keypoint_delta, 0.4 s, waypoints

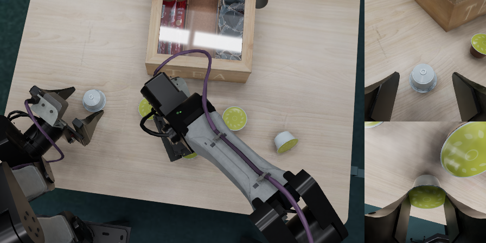R 15 915 127, -4 100 8, 93 0 38, 47. L -214 894 224, 61 19 77, 79 -3 -61, 80. Camera 950, 0 98 20, 100 0 0

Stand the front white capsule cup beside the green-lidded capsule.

R501497500535500512466500485 L499499502496499503503495498
